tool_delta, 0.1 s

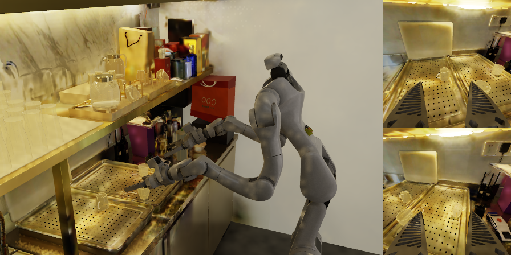R -141 874 2005, -88 47 6, 7 0 100, 118. L -270 874 1605, -75 47 47, 53 0 85, 119. Base. Camera 1069, 0 34 94, 100 0 0

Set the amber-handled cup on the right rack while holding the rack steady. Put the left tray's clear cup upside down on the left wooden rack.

R500500500 B510500500
